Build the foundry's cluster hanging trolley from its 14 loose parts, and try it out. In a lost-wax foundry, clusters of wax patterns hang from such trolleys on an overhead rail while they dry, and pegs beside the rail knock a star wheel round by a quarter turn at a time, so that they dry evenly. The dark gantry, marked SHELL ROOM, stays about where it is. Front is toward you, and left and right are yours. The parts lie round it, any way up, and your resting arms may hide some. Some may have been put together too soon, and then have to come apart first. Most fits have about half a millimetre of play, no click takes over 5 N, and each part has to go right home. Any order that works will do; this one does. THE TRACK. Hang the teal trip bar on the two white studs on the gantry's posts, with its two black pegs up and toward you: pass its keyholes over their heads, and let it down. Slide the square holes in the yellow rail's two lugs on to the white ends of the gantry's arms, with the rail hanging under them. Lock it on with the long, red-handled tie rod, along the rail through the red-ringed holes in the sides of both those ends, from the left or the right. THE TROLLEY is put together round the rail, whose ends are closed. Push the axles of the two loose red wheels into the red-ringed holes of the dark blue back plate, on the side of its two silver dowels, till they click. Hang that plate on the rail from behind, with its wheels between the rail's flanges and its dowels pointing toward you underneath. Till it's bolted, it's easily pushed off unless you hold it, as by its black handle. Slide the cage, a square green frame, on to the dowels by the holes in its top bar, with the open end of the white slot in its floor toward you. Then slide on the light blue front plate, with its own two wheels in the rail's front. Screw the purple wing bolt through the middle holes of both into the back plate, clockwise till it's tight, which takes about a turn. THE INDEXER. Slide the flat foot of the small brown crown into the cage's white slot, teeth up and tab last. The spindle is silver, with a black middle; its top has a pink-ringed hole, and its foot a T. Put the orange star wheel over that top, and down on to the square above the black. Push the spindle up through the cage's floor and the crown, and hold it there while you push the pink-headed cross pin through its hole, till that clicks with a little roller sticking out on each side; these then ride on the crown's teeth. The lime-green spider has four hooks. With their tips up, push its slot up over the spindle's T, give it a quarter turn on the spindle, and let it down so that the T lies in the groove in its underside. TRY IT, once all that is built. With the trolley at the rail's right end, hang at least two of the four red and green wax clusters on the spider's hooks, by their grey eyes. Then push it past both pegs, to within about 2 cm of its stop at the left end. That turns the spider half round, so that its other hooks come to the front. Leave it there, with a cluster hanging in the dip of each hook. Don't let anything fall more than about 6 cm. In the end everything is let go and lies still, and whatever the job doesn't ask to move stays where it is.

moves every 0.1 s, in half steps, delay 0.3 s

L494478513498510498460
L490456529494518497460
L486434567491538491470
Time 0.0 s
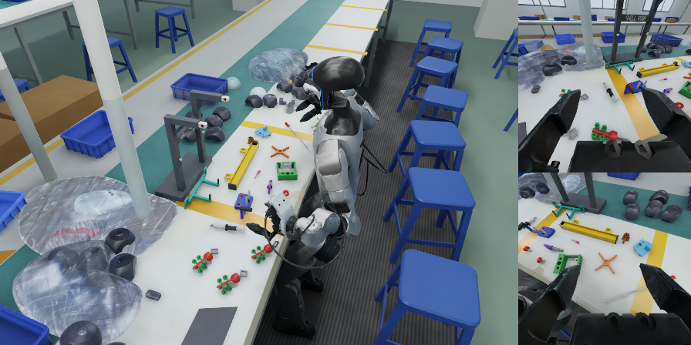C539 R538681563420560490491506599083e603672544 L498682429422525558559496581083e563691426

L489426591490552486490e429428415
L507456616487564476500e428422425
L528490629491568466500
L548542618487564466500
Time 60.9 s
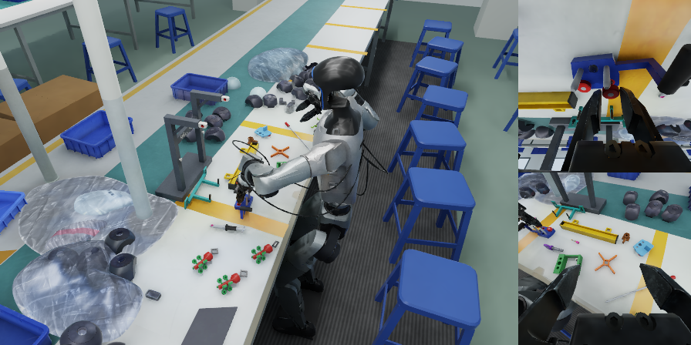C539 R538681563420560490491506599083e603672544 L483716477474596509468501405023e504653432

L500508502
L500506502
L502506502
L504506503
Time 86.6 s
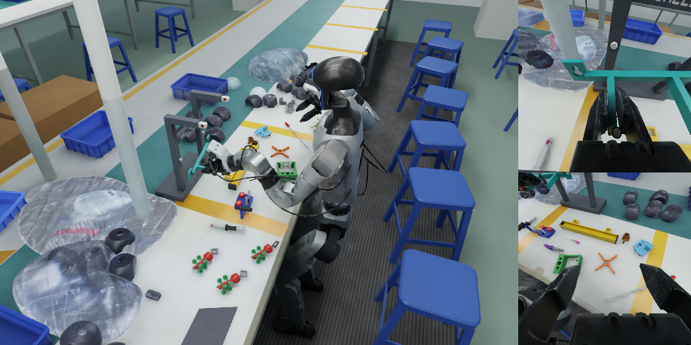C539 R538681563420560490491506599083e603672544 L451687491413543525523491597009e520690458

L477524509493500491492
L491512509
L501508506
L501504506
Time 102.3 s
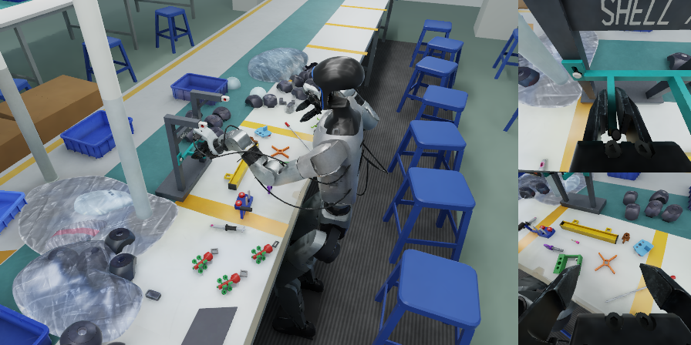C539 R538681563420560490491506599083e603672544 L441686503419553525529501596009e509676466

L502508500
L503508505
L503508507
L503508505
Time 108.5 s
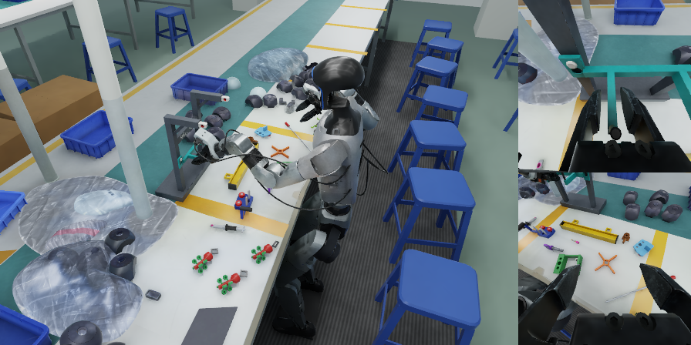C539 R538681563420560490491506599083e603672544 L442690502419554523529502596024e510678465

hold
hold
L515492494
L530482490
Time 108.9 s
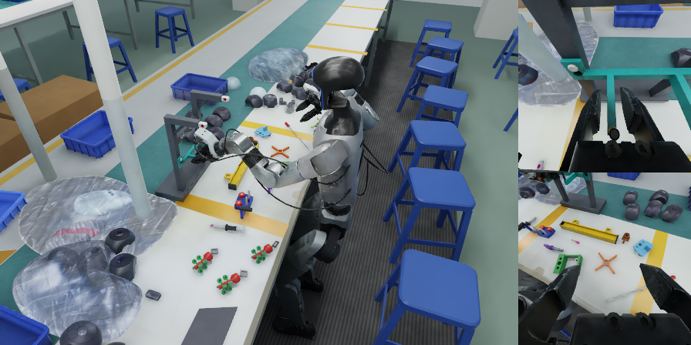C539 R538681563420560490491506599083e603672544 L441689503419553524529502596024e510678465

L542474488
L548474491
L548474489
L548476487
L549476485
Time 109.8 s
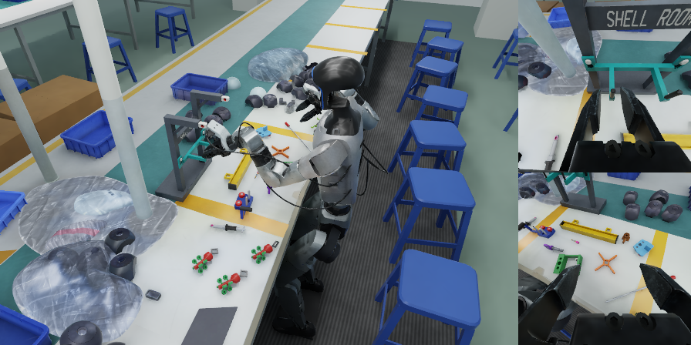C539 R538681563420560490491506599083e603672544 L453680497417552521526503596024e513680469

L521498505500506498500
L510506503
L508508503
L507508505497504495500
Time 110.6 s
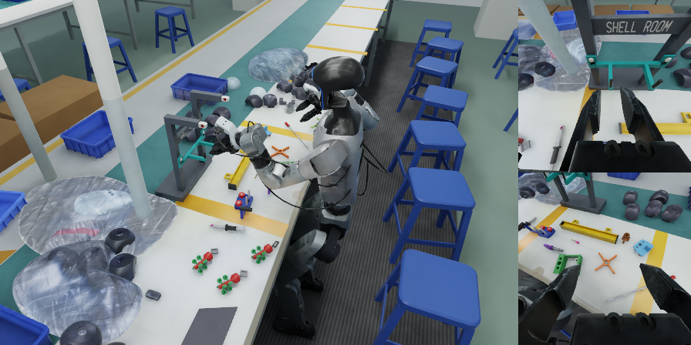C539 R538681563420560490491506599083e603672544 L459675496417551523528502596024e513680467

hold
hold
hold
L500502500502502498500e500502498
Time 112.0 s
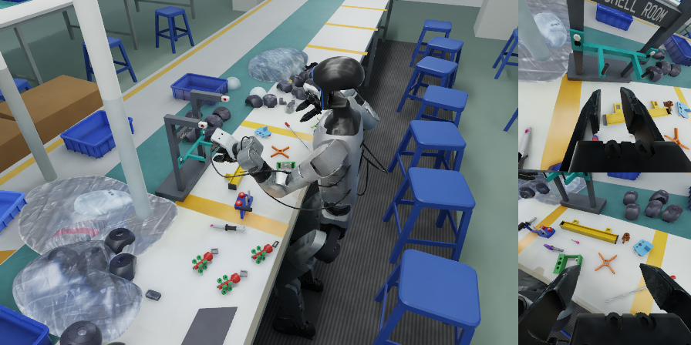C539 R538681563420560490491506599083e603672544 L462682497431552550538467586024e516685461

L518452458560510507500e520520471
L521446453555508510500e520518473
L522446449547506513500e518514472
L523448451540504516500e518512476
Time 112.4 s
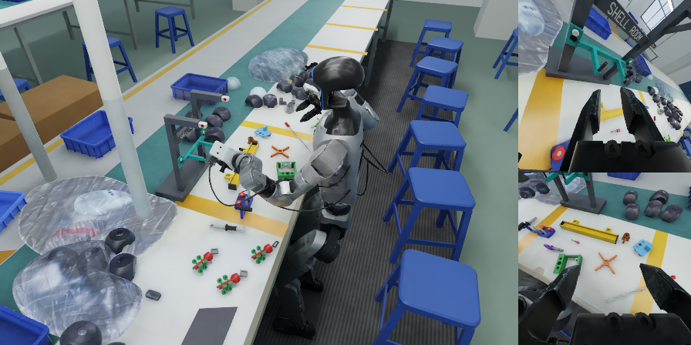C539 R538681563420560490491506599083e603672544 L466678493438533572543438565024e519689456

L521456454534504515500e515510480
L518464462524502514500e512508486
L512476473515502510500e507504491
L508486487507500505500e503502496
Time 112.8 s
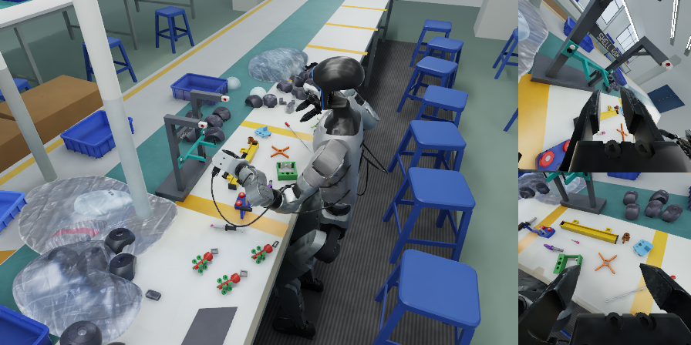C539 R538681563420560490491506599083e603672544 L470670484440506580550425543024e523692451

L503494494
L503496496
L502498498
L502498498
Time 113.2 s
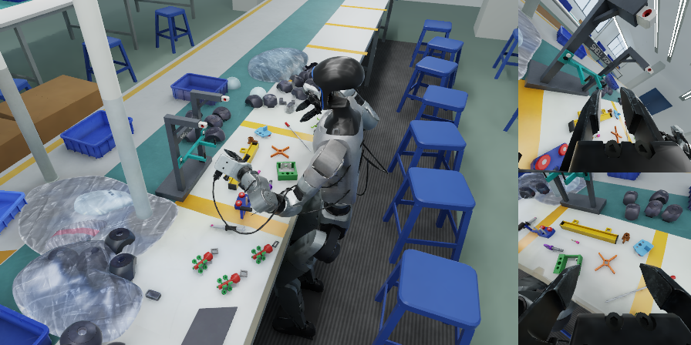C539 R538681563420560490491506599083e603672544 L471667481440499580553424538024e524693449

L500498498
hold
hold
hold
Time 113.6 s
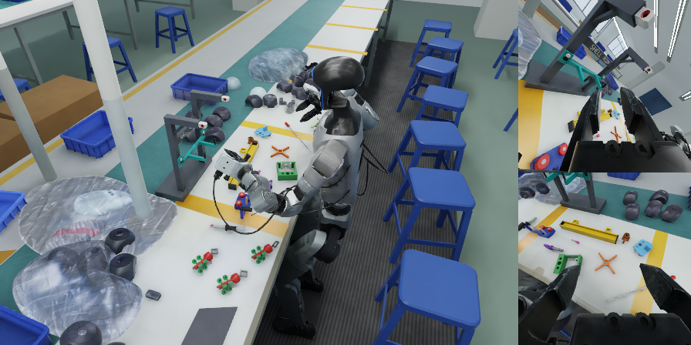C539 R538681563420560490491506599083e603672544 L471667481440499580553424538024e524693449

L498506488498498502500e503502492
L498518459490490501500e512504471
L495538421476478501500e527506441
L504548387462470501500e543504415
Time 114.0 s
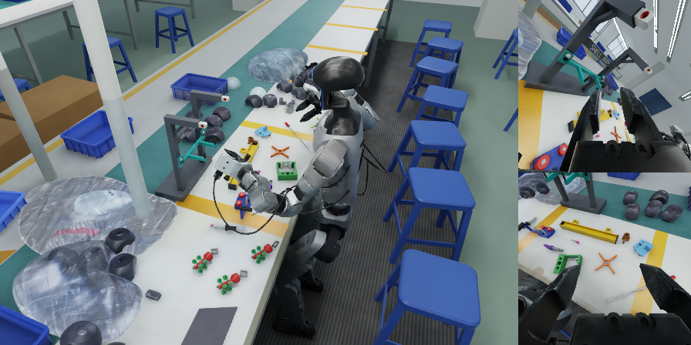C539 R538681563420560490491506599083e603672544 L471666481440498580553424538024e525693448

L513546365447466504500e558494395
L527534358438470507500e567476386
L538522364428476508500e571456385
L545508383424486505500e568438395
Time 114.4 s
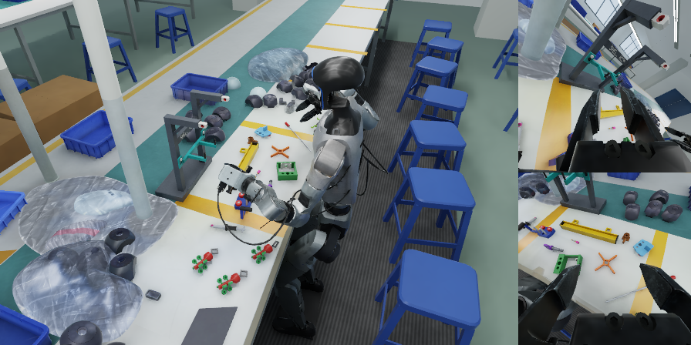C539 R538681563420560490491506599083e603672544 L473675463430515569546435560024e532692435

L546496406423496503500e560424408
L542490431427504502500e547418424
L535490451435508501500e537422443
L525490467452510499500e524436463
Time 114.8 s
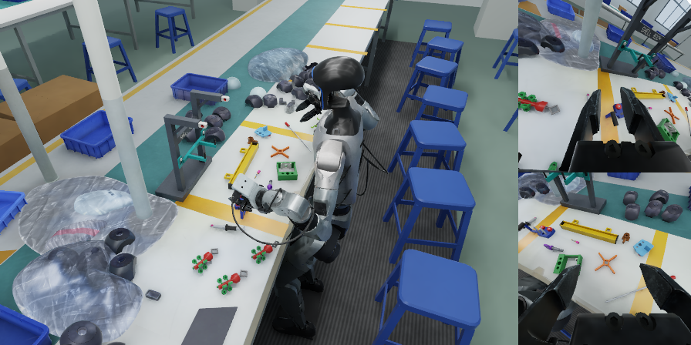C539 R538681563420560490491506599083e603672544 L480679445425539554542465584024e542686418

L512488475469506502500e513458478
L501488480485498504500e505480491
L495490481495494505500
L493490481497492504500
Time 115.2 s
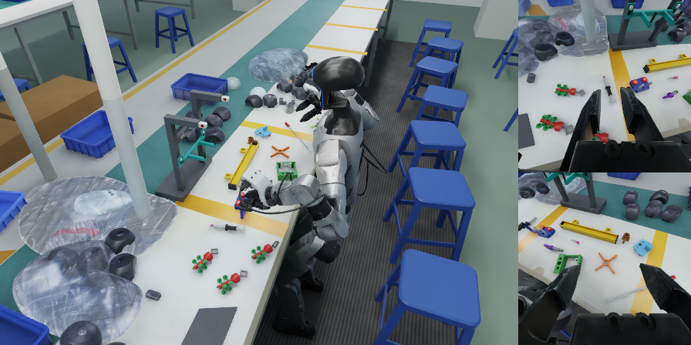C539 R538681563420560490491506599083e603672544 L488679439431559543550496586024e548673408

L492492483497492504500
L493492481497492504500
L494494483500492502500
L496496485
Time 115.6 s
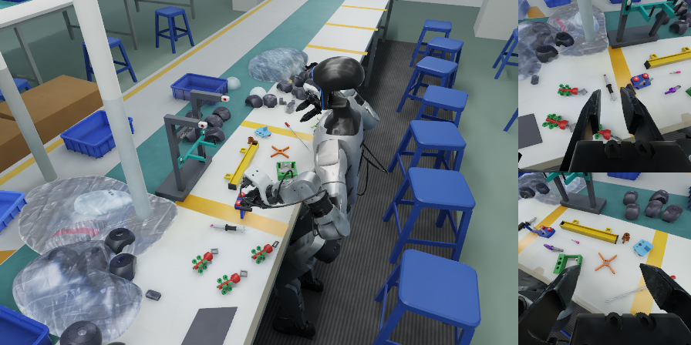C539 R538681563420560490491506599083e603672544 L488679439431560542552500586024e549671407

L497498490
L499498496
hold
hold
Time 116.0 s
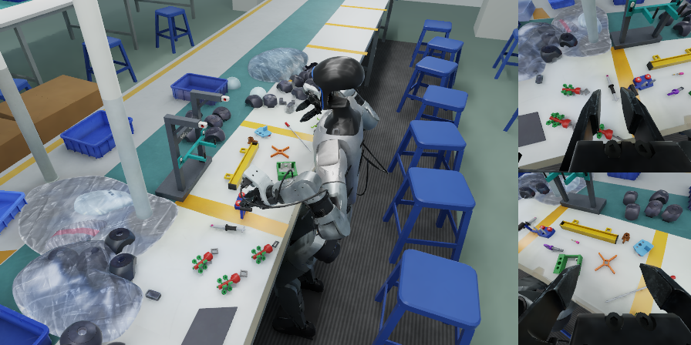C539 R538681563420560490491506599083e603672544 L488678437430559540550500587024e549671407

hold
hold
hold
hold
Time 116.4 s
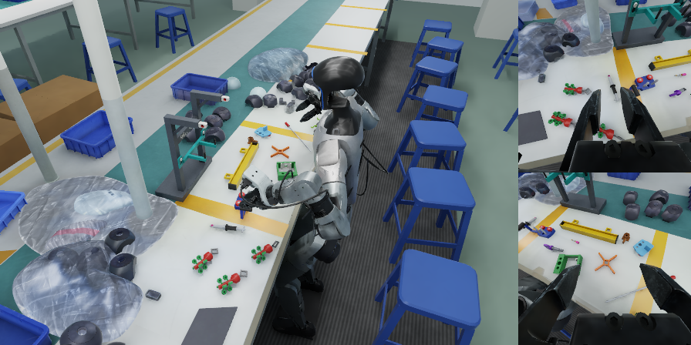C539 R538681563420560490491506599083e603672544 L487678437429559539549500587024e549671406

R475502494505490495466
R447504488509480491466
R410516477515462482478
R391528470518452476495
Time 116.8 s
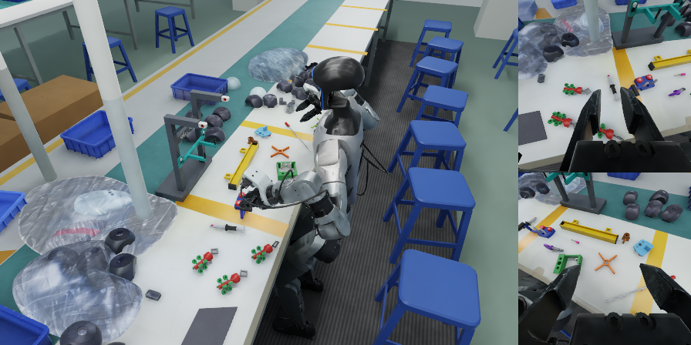C539 R538681563421560489491505599077e602672545 L487678437430559539549500587024e549671406

R380544462523444469500
R379558458525440465500
R387570455527438464500
R400586453528436462500
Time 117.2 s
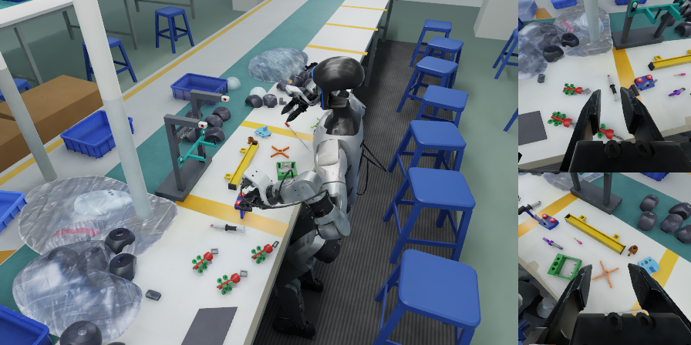C539 R521682559430568478466496594049e589667557 L487678437430559539549500587024e549671406

R418604450528436458500
R429612449532434458500
R444612454534436460500
R451602461535438467500
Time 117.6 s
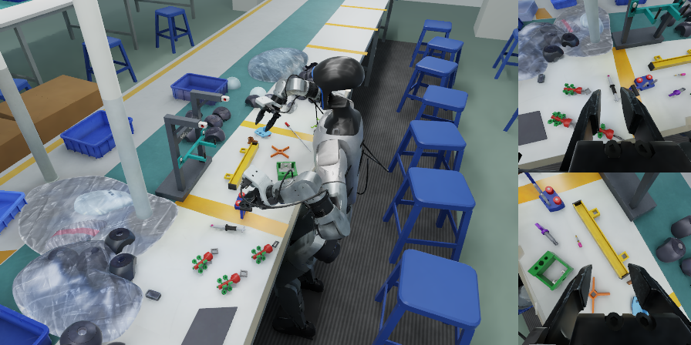C539 R497692547457584466428491568049e561659563 L487678437429559539549500587024e549671406

R467576475530452476500
R476552484522464485500
R486522500515482496500
R488502500508490501500
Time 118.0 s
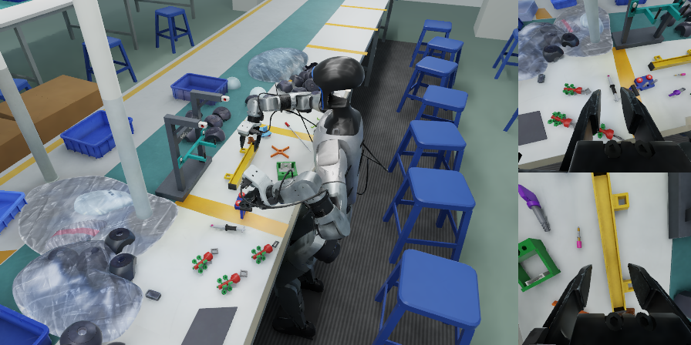C539 R488710537489595470407500535049e541661556 L487678437429559539549500587024e549671406

R490488503503498505500
R488486500
R488486498
R488486498
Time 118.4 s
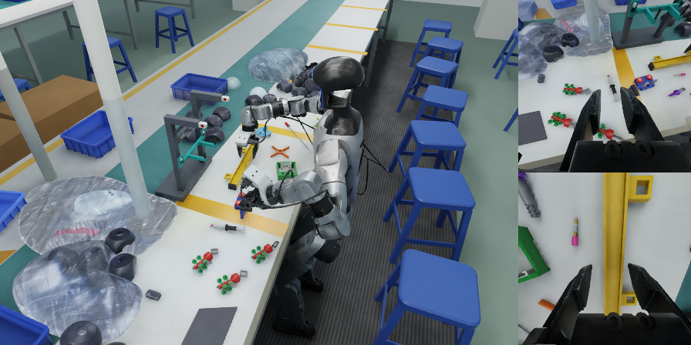C539 R488715537495597474404502529049e536662551 L487678437429559539549500587024e549671406

R488486498
R490490499
R494494499
hold
hold
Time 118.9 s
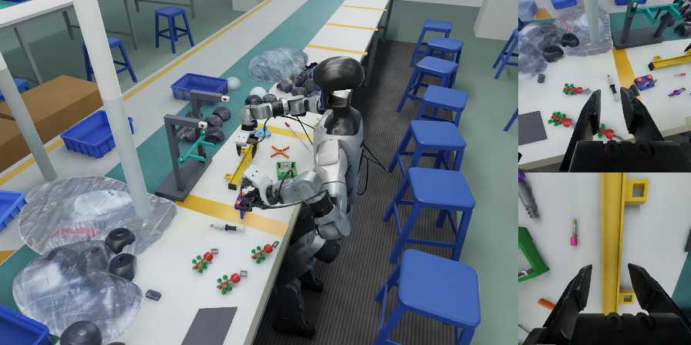C539 R487714537493597475404501529049e536662551 L487678437429559539549500587024e549671406

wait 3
R499514494500500498500
R495528489503500496500
R496542487
R497548492
R500542498
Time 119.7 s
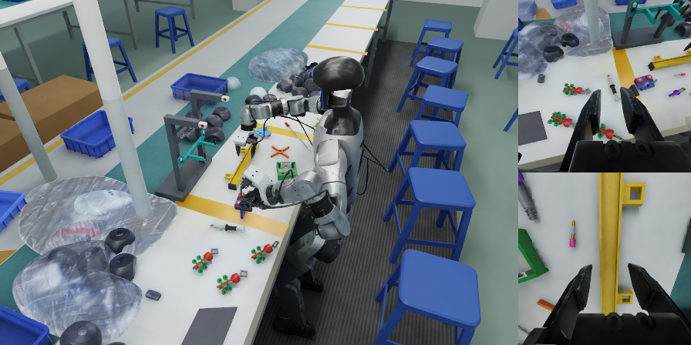C539 R486714536493596475404501529049e535662550 L487678437429559539549500587024e549671406

R502536498
R504522503
R506514501
R506508503501498496460
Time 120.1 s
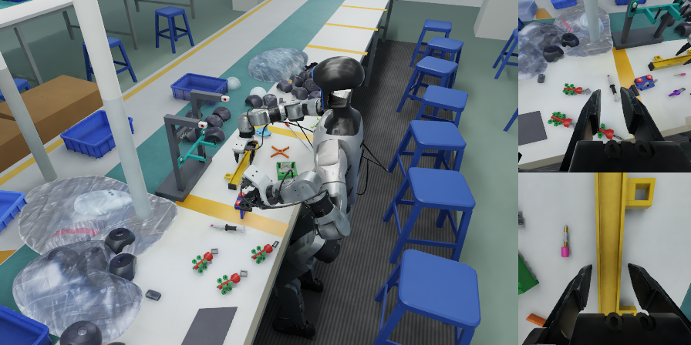C539 R485720534494597475404501529049e533665547 L487678437429559539549500587024e549671406

R506508501501498496460
R506506503502498498465
R506506503502500498469
R506506503502500498469
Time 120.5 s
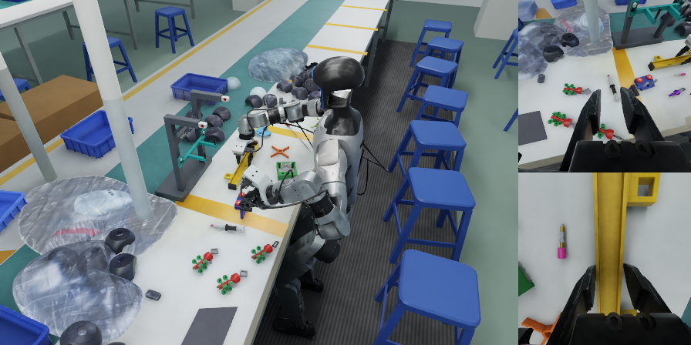C539 R485722534495597475404502529032e533666546 L487678437430559539549500587024e549671406

R506506503502500498469
R504506503
R504504503
R504504501
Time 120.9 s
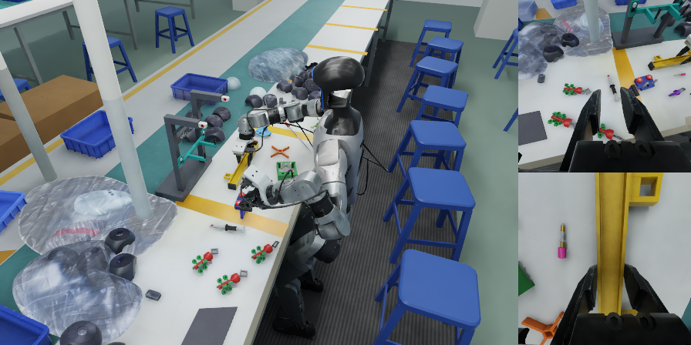C539 R485722534494597475404501528032e533666546 L487678437430559539549500587024e549671406

R504506501
R504504501
R504504501
R504504501
R504504501
R504494501
R502484500
R500460500
R494438499497498504490
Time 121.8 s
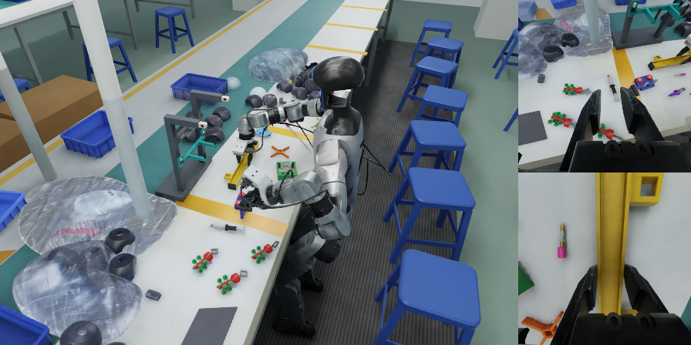C539 R485722534494597476404501528032e533665546 L487678437430559539549500587024e549671406

R486416514501498524490
R482404528504496543490
R484404538509494562490
R483408532511490574490
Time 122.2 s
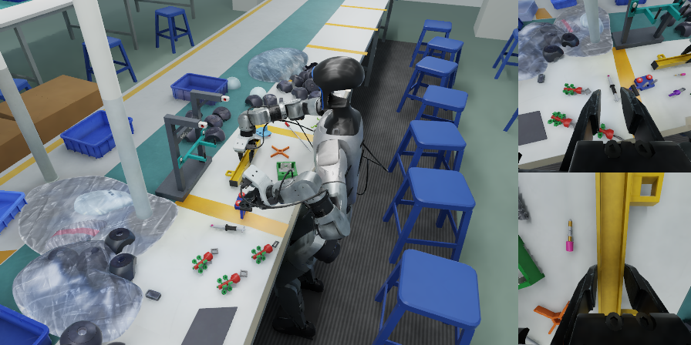C539 R487716536494597478404501529032e537663551 L487678437430559539549500587024e549671406

R481410518513488581490
R475406503513486581490
R474398484512480583490
R477394475514478587490e570484518
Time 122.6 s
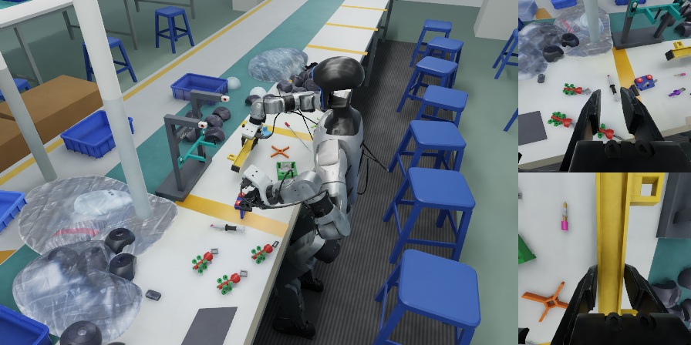C539 R488707544468593484408473527032e548661559 L487678437430559539549500587024e549671406

R482390455513474589490e563488513
R485388437513472589490
R489386407509468588490
R491382398509468588490
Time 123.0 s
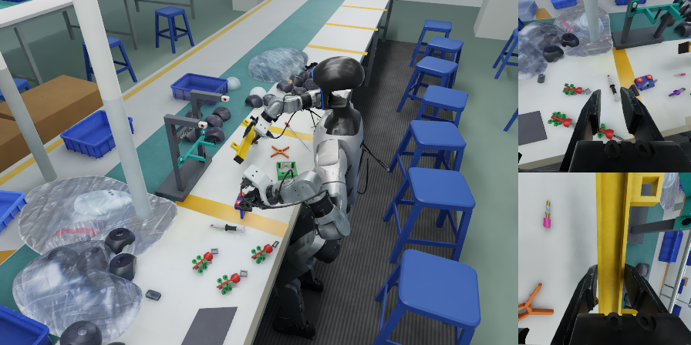C539 R488696543434574486425436516032e561661564 L487678437430559539549500587024e549671406

R493388382506470582490
R498400374503474575490
R497408370501480565490
R494408374499488561490
